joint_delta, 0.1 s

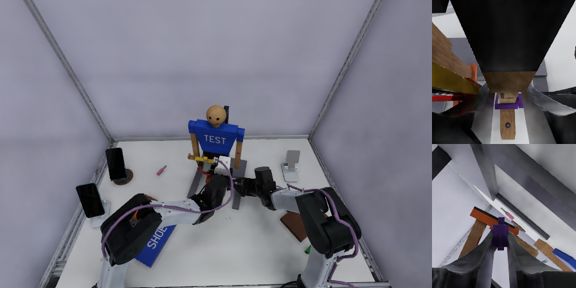R joints 16 106 49 16 -14 114, 420 -109 66, 64 44 -63, -75 20 -63, 15. L joints -51 118 69 37 -35 -7, 425 -61 139, 96 -25 -16, -25 -97 1, 29. Camera -79 -18 836, 69 -1 -72, -2 -100 0

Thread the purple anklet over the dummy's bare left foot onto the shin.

R505515461620534474485 L499499499495499497484
